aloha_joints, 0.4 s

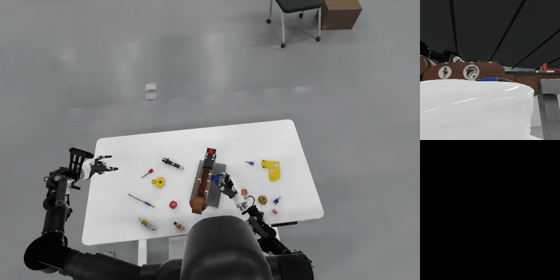R joints 3 -3 51 78 -50 1 29, 389 -42 191, 19 74 64, 97 -24 -1, 21, tips -57 133 184, -65 174 195, -55 135 143, -77 133 138, -98 136 136. L joints -74 70 -8 -63 1 -27 36, 474 414 270, 25 -85 -47, 80 45 -39, 87, tips 32 113 198, 37 214 197, 30 137 150, 52 135 148, 72 138 148. Camera 2 -7 1229, 50 -1 -87, -6 -100 -2
[-1.300, 1.223, -0.134, -1.094, 0.025, -0.469, 0.636, 1.00, 0.032, 0.113, 0.198, 0.037, 0.214, 0.197, 0.030, 0.137, 0.150, 0.052, 0.135, 0.148, 0.072, 0.138, 0.148, 0.060, -0.057, 0.888, 1.360, -0.879, 0.009, 0.512, 0.24, -0.057, 0.133, 0.184, -0.065, 0.174, 0.195, -0.055, 0.135, 0.143, -0.077, 0.133, 0.138, -0.098, 0.136, 0.136]

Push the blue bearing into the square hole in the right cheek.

[-1.300, 1.223, -0.134, -1.094, 0.025, -0.469, 0.636, 1.00, 0.032, 0.113, 0.198, 0.037, 0.214, 0.197, 0.030, 0.137, 0.150, 0.052, 0.135, 0.148, 0.072, 0.138, 0.148, 0.062, -0.053, 0.887, 1.364, -0.881, 0.002, 0.504, 0.43, -0.058, 0.132, 0.185, -0.066, 0.180, 0.196, -0.055, 0.135, 0.143, -0.077, 0.133, 0.138, -0.098, 0.136, 0.136]
